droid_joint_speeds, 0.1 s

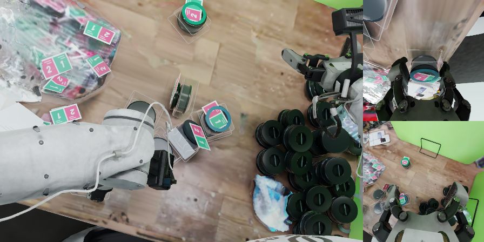R joints -89 -74 91 -126 -75 2 64, 458 -254 242, 81 9 -59, 12 -99 2, 120. L joints 29 -57 8 -103 47 -23 -72, 264 128 43, 0 6 -100, -98 20 1, 73. Camera 148 201 861, 25 -28 -92, -8 -96 27

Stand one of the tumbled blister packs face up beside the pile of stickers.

[0.00, 0.00, 0.00, 0.00, 0.00, 0.00, 0.00, 0.00, 0.01, -0.08, 0.03, 0.13, 0.00, 0.00, 0.01, 0.73]
